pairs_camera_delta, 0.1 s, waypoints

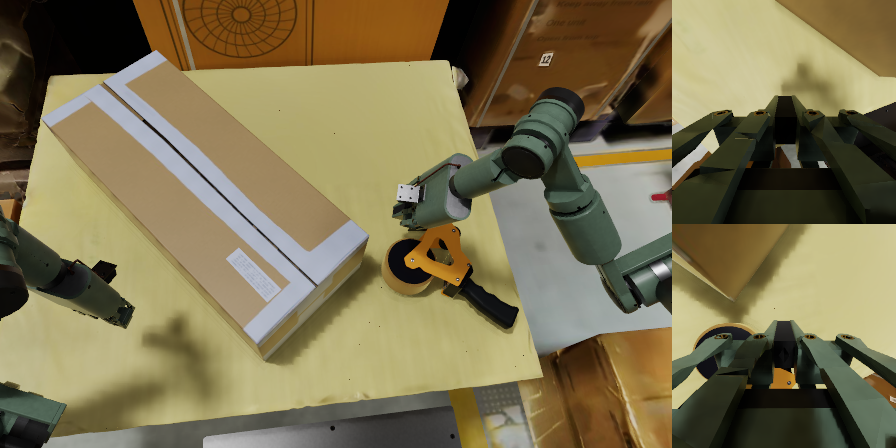R 120 -23 842, -30 16 94, 16 -96 22, 0. L -342 148 720, 0 45 89, 96 26 -13, 0. Camera 860, 7 -44 -89

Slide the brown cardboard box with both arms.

R: position x=-85 y=-67 z=+21 rotation rx=+12.0 ry=-9.1 rz=-16.9 | L: position x=+53 y=+13 z=-4 rotation rx=-1.0 ry=+6.4 rz=+8.9
